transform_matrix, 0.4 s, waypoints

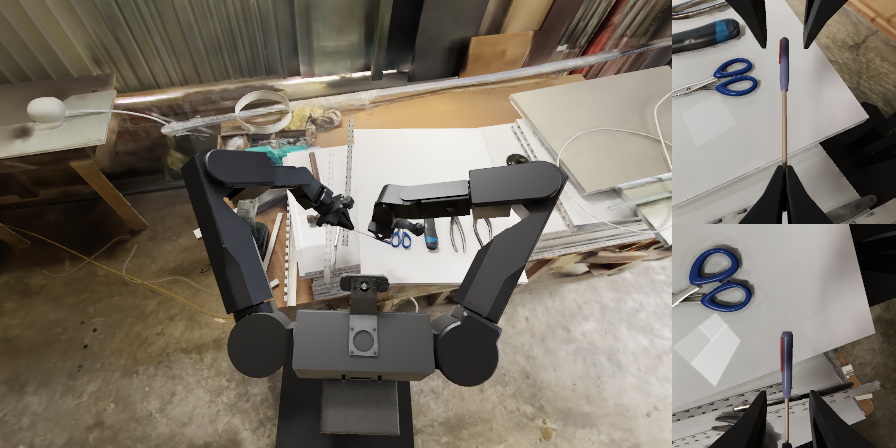R 341 -75 370, 1 0 -100, -92 38 -1, 26. L 378 15 340, -28 -72 -63, -93 37 -1, 2. Camera -165 50 1281, 51 1 -86, 2 -100 0
right matrix: -0.380 -0.925 0.010 0.341 -0.925 0.381 0.000 -0.075 -0.004 -0.010 -1.000 0.370; gripper: 0.026
left matrix: -0.242 -0.928 -0.284 0.378 -0.587 0.373 -0.718 0.015 0.773 -0.007 -0.635 0.340; gripper: 0.002

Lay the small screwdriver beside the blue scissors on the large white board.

right matrix: -0.384 -0.923 0.001 0.342 -0.923 0.384 0.001 -0.075 -0.001 0.000 -1.000 0.335; gripper: 0.027
left gripper: 0.000
